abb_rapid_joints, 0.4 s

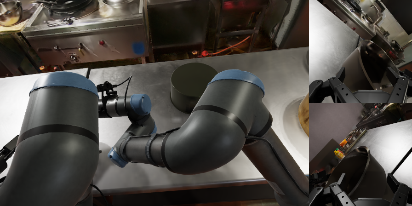R joints -29 -133 -93 28 110 36, 431 406 209, 12 95 -29, 70 -29 -65, 88. L joints 15 -69 -138 -104 30 90, 300 579 215, 92 -9 -38, 19 -74 64, 88. Camera -18 -7 827, 61 12 -78, 7 -99 -10
T_ROB_R: MoveAbsJ [-28.5,-132.9,-92.7,28.2,110.1,35.8], vmax, fine, tool0;
T_ROB_R: g_MoveTo 87.6;
T_ROB_L: MoveAbsJ [15.1,-69.0,-137.8,-104.0,30.2,90.4], vmax, fine, tool0;
T_ROB_L: g_MoveTo 87.6;

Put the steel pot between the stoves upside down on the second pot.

T_ROB_R: MoveAbsJ [-28.1,-133.4,-92.5,28.5,109.2,36.1], vmax, fine, tool0;
T_ROB_L: MoveAbsJ [15.5,-69.4,-138.7,-104.6,29.1,91.9], vmax, fine, tool0;
